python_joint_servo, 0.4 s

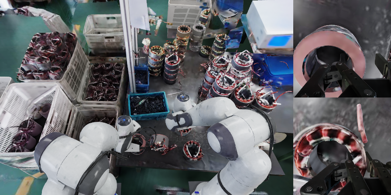R joints 23 9 -4 -146 0 152 7, 417 -165 47, -5 -3 -100, -18 98 -2, 26. L joints 12 -7 -41 -167 -11 162 -20, 301 162 48, 0 1 -100, 0 100 1, 58. Camera -99 47 1163, 57 -1 -82, -2 -100 -1
right.servo_j([0.405, 0.161, -0.072, -2.551, 0.009, 2.657, 0.121])
right.gripper.move(0.026)
left.servo_j([0.206, -0.115, -0.715, -2.922, -0.194, 2.820, -0.341])
left.gripper.move(0.058)

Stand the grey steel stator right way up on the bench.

right.servo_j([0.401, 0.161, -0.067, -2.550, 0.023, 2.645, 0.112])
right.gripper.move(0.052)
left.servo_j([0.218, -0.088, -0.727, -2.907, -0.165, 2.831, -0.370])
left.gripper.move(0.018)
